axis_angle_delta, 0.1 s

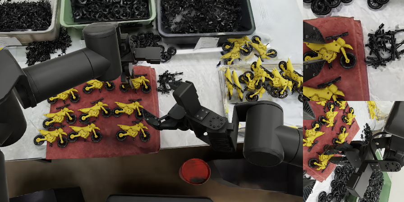R 425 58 164, 53 66 -53, 77 -63 0, 108. L 525 152 32, 0 -11 -99, -100 -5 0, 35. Camera 160 50 829, 34 2 -94, 7 -100 0

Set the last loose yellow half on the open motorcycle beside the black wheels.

right position: 0.0 0.0 0.0; rotation: 0.14 0.33 0.93 0.1; gripper: 10.8
left position: 0.0 0.0 -0.2; rotation: -0.71 -0.12 0.69 0.1; gripper: 2.2
